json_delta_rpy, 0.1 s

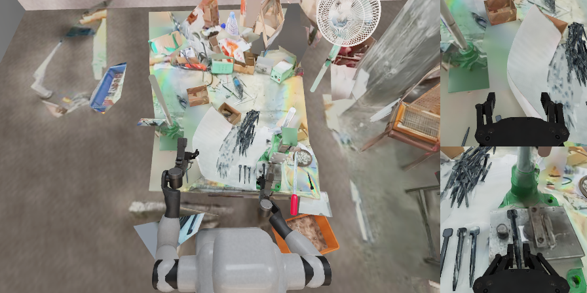R 470 -209 56, 83 -16 -53, -19 -98 0, 15. L 565 216 257, 79 -13 -60, -15 -99 1, 72. Camera 54 48 1408, 42 0 -91, -2 -100 -1

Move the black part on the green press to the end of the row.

{"right": {"position": {"x": 0.3, "y": 0.0, "z": -1.1}, "grip": 0.07}}
